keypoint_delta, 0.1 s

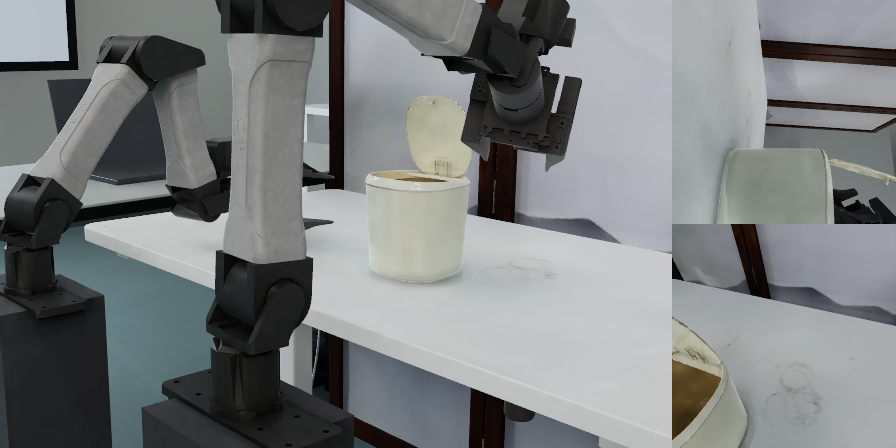R 227 151 1112, 26 40 88, 93 13 -34, 74. L -15 251 1375, 99 -1 -16, 0 -100 9, 68. Camera 336, 0 21 98, 100 0 0

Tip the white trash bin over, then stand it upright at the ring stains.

R535556497435484489445490539 L528508494502498514501507512
